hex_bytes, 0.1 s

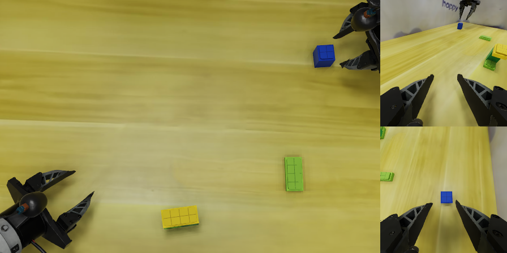R 281 1006 375, -45 89 -3, -5 1 100, 57. L -200 1027 128, 59 57 58, 70 0 -71, 57. Camera 1078, 0 98 22, 100 0 0

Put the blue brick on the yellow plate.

7F08338567FD8127E64A18008008008008008004CB
